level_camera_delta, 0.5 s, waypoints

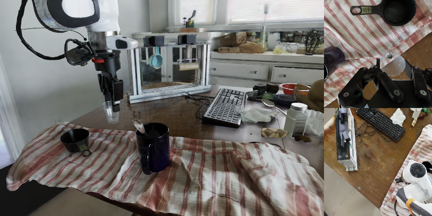R -161 217 577, -1 100 -2, -57 1 82, 51. Camera 337, -1 37 93, 100 3 0

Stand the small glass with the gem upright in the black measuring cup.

R401493453503500499460
